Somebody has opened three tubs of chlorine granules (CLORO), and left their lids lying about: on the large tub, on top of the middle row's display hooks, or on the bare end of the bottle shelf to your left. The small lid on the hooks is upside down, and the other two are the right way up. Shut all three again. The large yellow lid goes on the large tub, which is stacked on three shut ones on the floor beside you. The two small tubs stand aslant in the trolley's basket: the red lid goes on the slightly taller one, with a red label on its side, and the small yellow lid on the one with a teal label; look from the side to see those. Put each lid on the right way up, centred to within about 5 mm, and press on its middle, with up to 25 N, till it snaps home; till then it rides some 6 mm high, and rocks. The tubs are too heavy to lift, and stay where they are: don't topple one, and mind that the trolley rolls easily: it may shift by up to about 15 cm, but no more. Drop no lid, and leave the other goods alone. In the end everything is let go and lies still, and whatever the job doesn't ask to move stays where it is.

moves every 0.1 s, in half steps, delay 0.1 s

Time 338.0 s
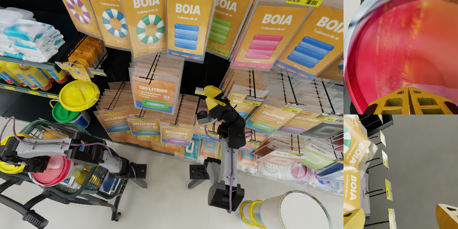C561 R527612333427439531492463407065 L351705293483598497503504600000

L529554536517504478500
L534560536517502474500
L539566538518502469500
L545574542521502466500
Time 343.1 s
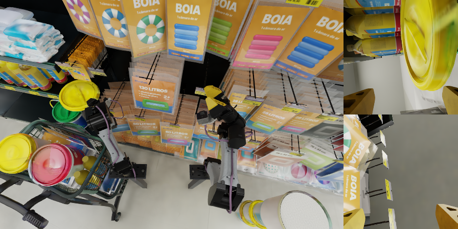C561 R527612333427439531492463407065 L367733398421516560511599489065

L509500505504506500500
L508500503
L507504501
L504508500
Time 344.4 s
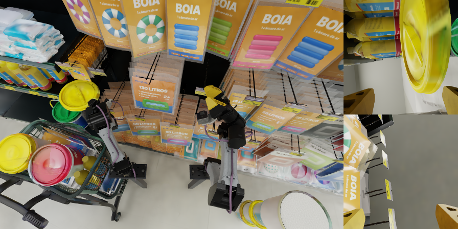C561 R527612333427439531492463407065 L368737399423515562511599489065

L463558530506498504500
L456548535508498503500
L442518538509498505496
L434496544509498505500
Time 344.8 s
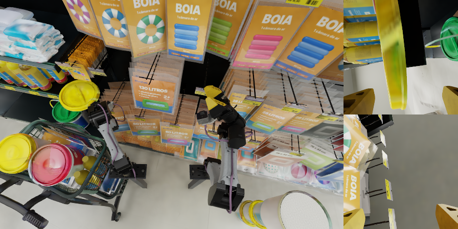C561 R527612333427439531492463407065 L365750403424517562512598487064

L442488538507498506500
L454496529
L472512516496500500492
L483516505493500499492
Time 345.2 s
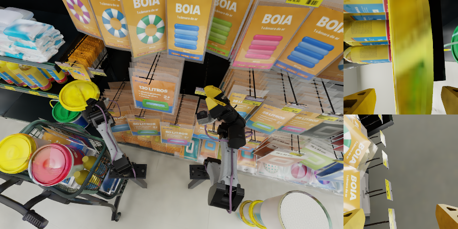C561 R527612333427439531492463407065 L357747410423511563509599494061

L486514502493500499486
L486508502496498500490
L485500500496498500472
L487494499496498500477
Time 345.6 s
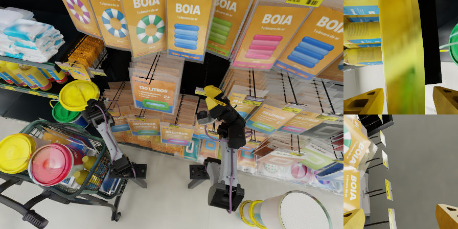C561 R527612333427439531492463407065 L357749411423512563510599493047

L488484496496498500464
L488470496498498501475
L490462496497498499477
L491450493497498499477
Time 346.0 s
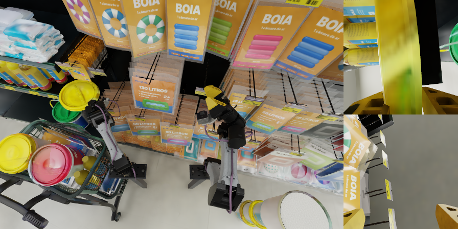C561 R527612333427439531492463407065 L356748411423513563510599492023

L494446491497498499477
L497448488
L501452487
L503454486
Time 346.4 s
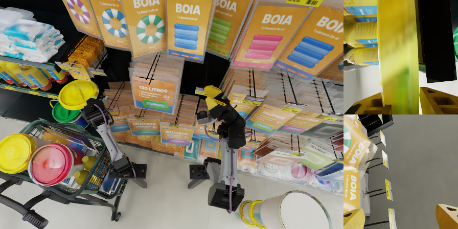C561 R527612333427439531492463407065 L357742410423513563510599492021

L499462492
L496466495
L493470499
L493470499
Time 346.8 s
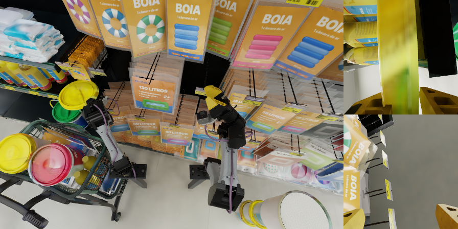C561 R527612333427439531492463407065 L358741408424515563511599490021

L493470499
L493470499
L493472499
L496476500
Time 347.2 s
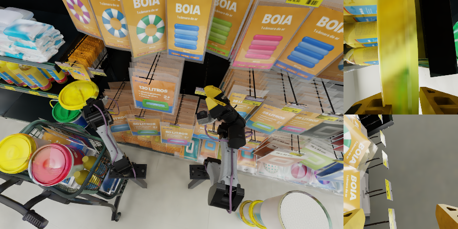C561 R527612333427439531492463407065 L358740408424516563512599489021

L496478501506498504490
L496480501506498504490
L496480501506498504490
L496480501506498504490
L496482501506498504490
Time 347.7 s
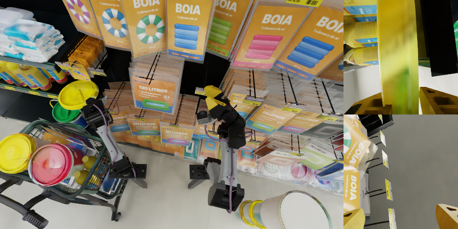C561 R527612333427439531492463407065 L358740408424517562512599488021

L496484501506500504490
L498486501
L499488503
L498492501
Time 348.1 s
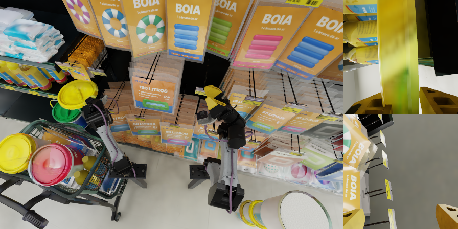C561 R527612333427439531492463407065 L357738408423515562511599490021

L498496501
hold
hold
hold
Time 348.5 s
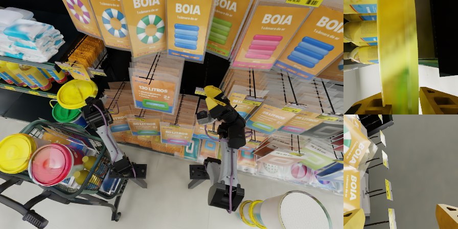C561 R527612333427439531492463407065 L357737409423513563510599491021

hold
L500490489
L500476478
L499442449
L499414427
L505400410496500500490
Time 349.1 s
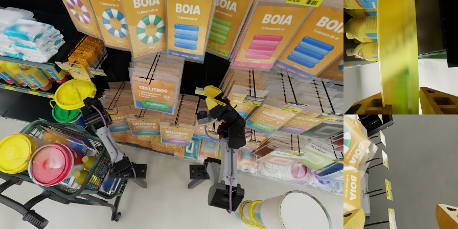C561 R527612333427439531492463407065 L357731404423512562510599492021

L509400404493498499490
L529426391482494499490
L547456382471490499490
L561484368464484497490
